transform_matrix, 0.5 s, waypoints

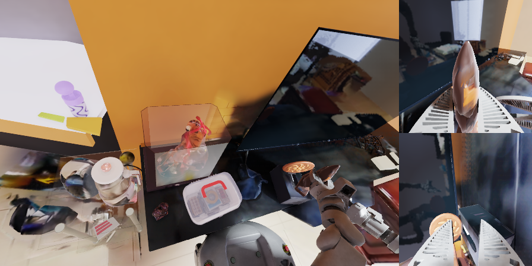R 357 -376 149, 89 22 -41, -43 3 -90, 60. L 401 -231 297, 67 -64 -38, -69 -73 1, 53. Camera 204 486 888, 59 -25 -77, -16 -97 19
right matrix: 0.184 -0.426 0.886 0.357 -0.975 0.032 0.218 -0.376 -0.121 -0.904 -0.410 0.149; gripper: 0.060
left matrix: 0.285 -0.685 0.670 0.401 -0.256 -0.728 -0.636 -0.231 0.924 0.010 -0.383 0.297; gripper: 0.053

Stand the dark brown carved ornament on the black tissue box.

right matrix: 0.183 -0.425 0.886 0.356 -0.976 0.032 0.217 -0.376 -0.121 -0.905 -0.409 0.148
left matrix: 0.272 -0.689 0.672 0.403 -0.256 -0.725 -0.639 -0.247 0.928 0.002 -0.373 0.259; gripper: 0.043
